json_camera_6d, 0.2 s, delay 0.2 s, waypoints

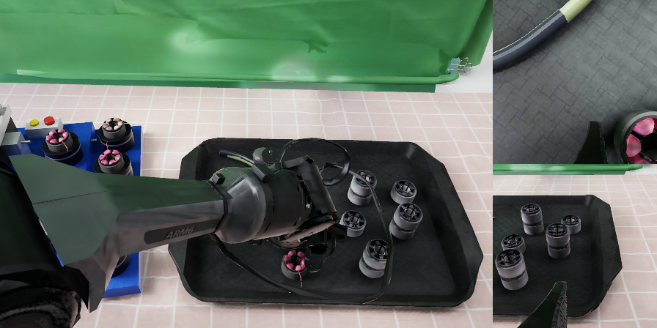R 313 150 393, -3 -49 87, 100 0 4, 100. L 56 98 587, 4 30 95, 99 15 -8, 55. Camera 521, 2 -68 -73
{"right": {"position": [0.313, 0.150, 0.393], "rotation": [0.017, -0.874, -0.486, 0.999, 0.000, 0.036], "gripper": 0.100}, "left": {"position": [0.056, 0.098, 0.587], "rotation": [0.166, -0.942, 0.292, 0.985, 0.148, -0.084], "gripper": 0.055}}

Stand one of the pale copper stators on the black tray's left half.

{"right": {"position": [0.313, 0.150, 0.393], "rotation": [0.017, -0.874, -0.486, 0.999, -0.001, 0.036], "gripper": 0.100}, "left": {"position": [0.046, 0.078, 0.565], "rotation": [0.153, -0.943, 0.295, 0.988, 0.135, -0.081], "gripper": 0.056}}
